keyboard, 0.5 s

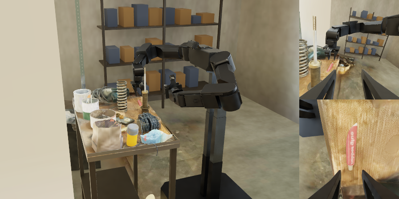R -75 702 2026, 2 100 2, -97 2 -25, 36. L 111 548 1740, -29 -10 95, 95 -16 27, 43. Camera 767, 0 34 94, 100 0 0

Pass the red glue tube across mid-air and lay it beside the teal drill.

R> a2 r26 s3
